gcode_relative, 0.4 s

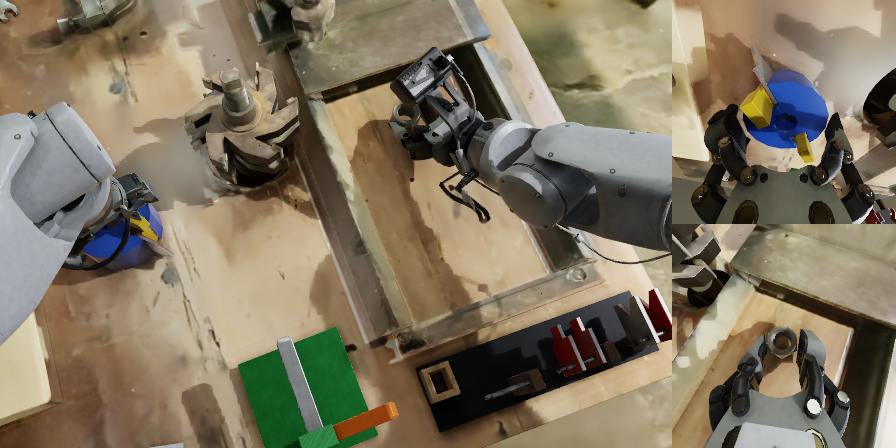R 585 -170 36, 73 37 -57, 45 -89 0, 43. L 548 235 47, 15 6 -99, 37 -93 0, 109. Camera 223 42 798, 30 -9 -95, -29 -96 0

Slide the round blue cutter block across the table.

T1 G91 G1 X0.3 Y0.8 Z-8.8 A0.0 B0.0 C0.0 S0.0
T2 G91 G1 X-0.2 Y0.0 Z-0.5 A0.0 B0.0 C0.0 S96.5
